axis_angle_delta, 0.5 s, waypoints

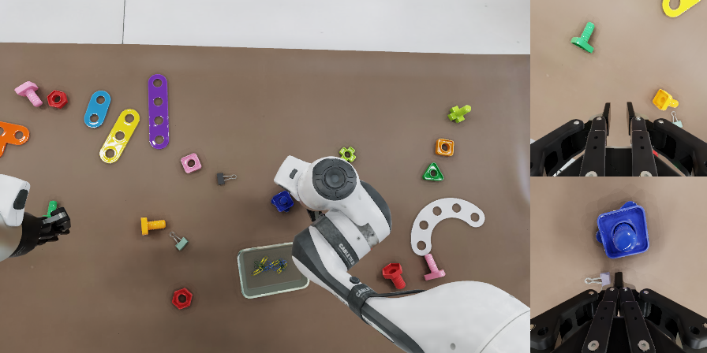R 532 -114 13, 0 -2 -100, 97 26 0, 0. L 442 405 187, 0 0 -100, 52 -85 0, 22. Camera 451 16 883, 15 -3 -99, 1 -100 3

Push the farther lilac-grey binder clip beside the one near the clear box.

right position: -5.5 -1.2 0.7; rotation: 0.62 0.22 -0.76 2.4
left position: 0.0 0.0 0.0; gripper: 2.2
